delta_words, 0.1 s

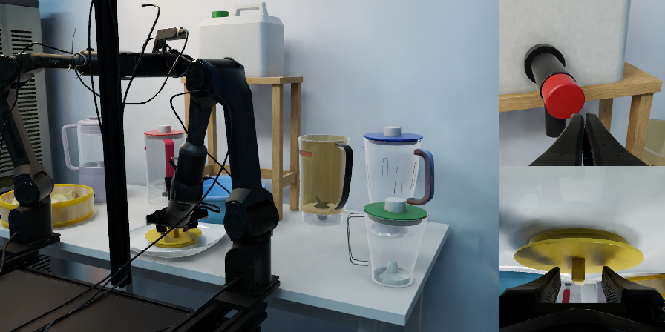R -191 379 1203, -26 61 75, -94 0 -33, 48. L -129 -14 1344, 74 0 67, 67 0 -74, 0. Camera 421, 0 18 98, 100 1 0

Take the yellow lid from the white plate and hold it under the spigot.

R left 2 away 4 tipleft 1 close 6 L right 0 tipaway 0
